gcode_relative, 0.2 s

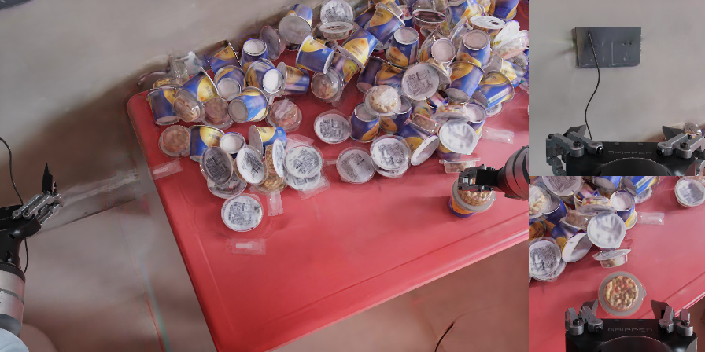R 339 -479 101, 28 -17 -94, -50 -86 1, 74. L 549 224 243, 96 -11 -24, -12 -99 -3, 104. Camera 102 -2 887, 44 -15 -89, -33 -94 0

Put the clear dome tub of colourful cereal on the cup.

T1 G91 G1 X-5.5 Y3.1 Z19.5 A0.0 B0.0 C0.0 S74.4
